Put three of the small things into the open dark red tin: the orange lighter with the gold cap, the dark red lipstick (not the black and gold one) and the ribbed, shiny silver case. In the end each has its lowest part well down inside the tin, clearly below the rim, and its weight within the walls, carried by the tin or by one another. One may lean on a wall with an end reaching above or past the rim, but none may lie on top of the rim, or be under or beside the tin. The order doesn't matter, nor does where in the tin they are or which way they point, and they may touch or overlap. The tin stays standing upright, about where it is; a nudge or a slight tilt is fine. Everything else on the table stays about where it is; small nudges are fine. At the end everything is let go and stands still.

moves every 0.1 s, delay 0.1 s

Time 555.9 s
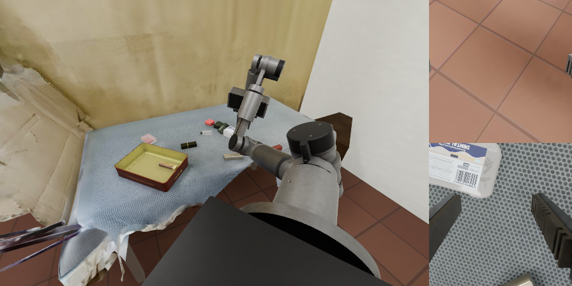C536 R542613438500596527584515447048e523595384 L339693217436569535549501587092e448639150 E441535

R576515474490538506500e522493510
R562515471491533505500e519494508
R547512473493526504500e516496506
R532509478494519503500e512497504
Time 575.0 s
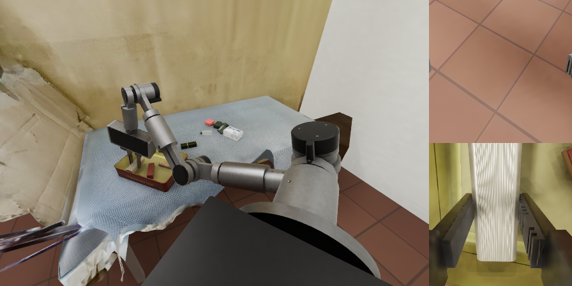C536 R419629388480597512593522471028e479593345 L339693216436569535549501587092e448639150 E441535

R501504501499500498515
R501501501500500499515
R500500501500500500512
hold
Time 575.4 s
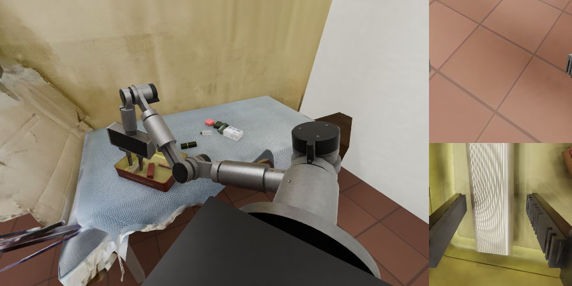C536 R419630388482598511593520471041e479592345 L339693216436569535549501587092e448639150 E441535

hold
hold
R500496500501500502500
R500491500502500504500
R500489500503500504500
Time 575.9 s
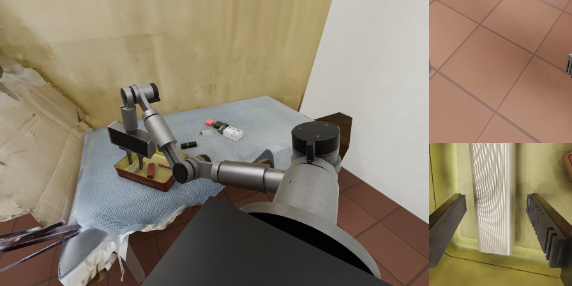C536 R420628389479597512593524470041e480593345 L339693216436569535549501587092e448639150 E441535

R500489500503500504500
R499489499502500505509
R499489499502500505509
R499489499503499505514
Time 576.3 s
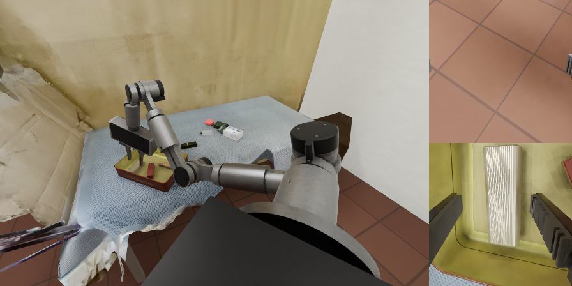C536 R420624390474595516591530471048e480595344 L339693216436569535549501587092e448639150 E441535

R499488499503499505510
R500489500503500505515
R500489500503500505511
R499489499502500505515
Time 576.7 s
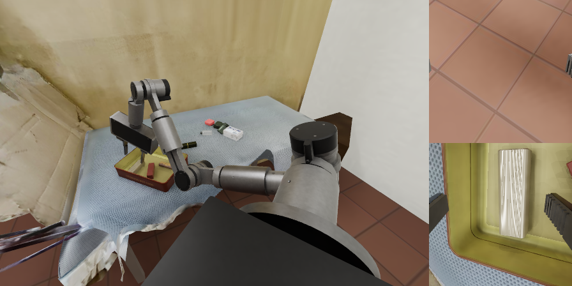C536 R419619390467592520588538473068e481597343 L339693216436569535549501587092e448639150 E441535

R499489499502500504510
R500494500502500502505e503503503
Re503503504
hold
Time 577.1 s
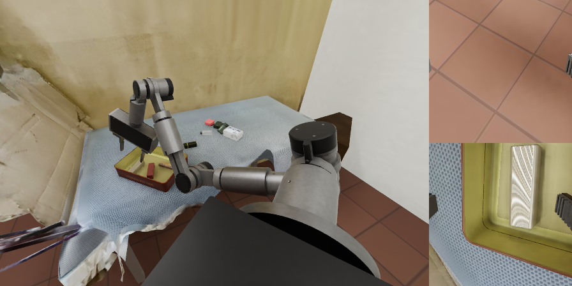C536 R419615389462590522587543475080e481598342 L339693216436569535549501587092e448639150 E441535

hold
hold
R505496504e501500502
R519486516503502501500e502499506
R537475529506505502500e503498510
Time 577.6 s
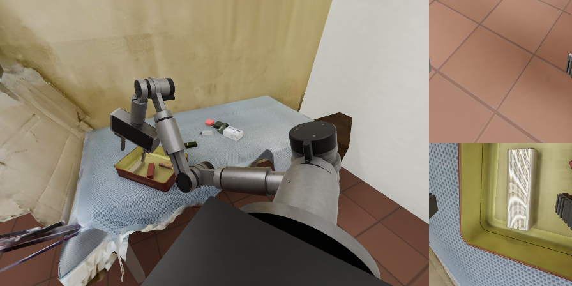C536 R421614390462590523587543475080e482598343 L339693216436569535549501587092e448639150 E441535

R552469536506507503500e504496514
R562468535506508503500e505495517
R565471529505509503500e506494518
R560477520504509503500e506495516
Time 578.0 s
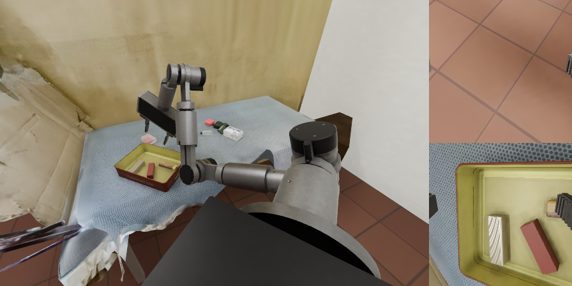C536 R447600405462585536582549470080e484597349 L339693216436569535549501587092e448639150 E441535

R548484512503508503500e505496512
R529491506502505502500e503497507
R511496503e501498504
R502499501
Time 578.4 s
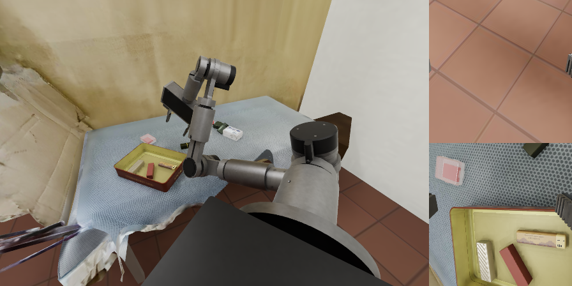C536 R461596409462583541578553465080e485595353 L339693217436569535549501587092e448639150 E441535

hold
hold
hold
hold
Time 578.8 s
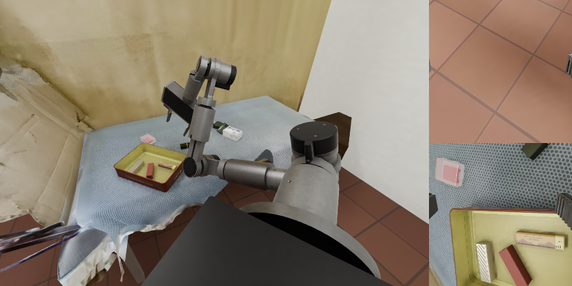C536 R460596409462583541578553465080e485595353 L339693216436569535549501587092e448639150 E441535

hold
hold
hold
hold
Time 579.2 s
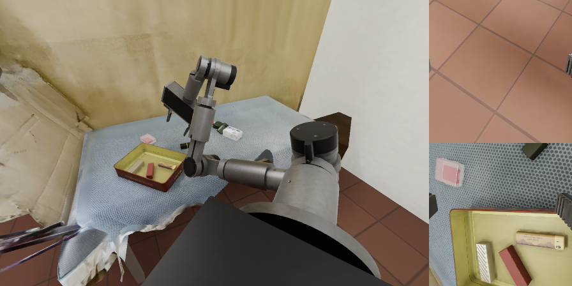C536 R460596409462583541578553465080e485595353 L339693216436569535549501587092e448639150 E441535

hold
hold
hold
hold
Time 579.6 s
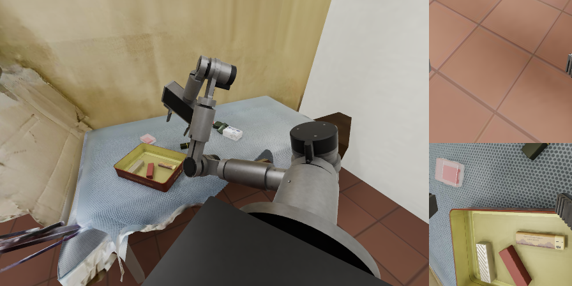C536 R460596409462583541578553465080e485595353 L339693216436569535549501587092e448639150 E441535

done
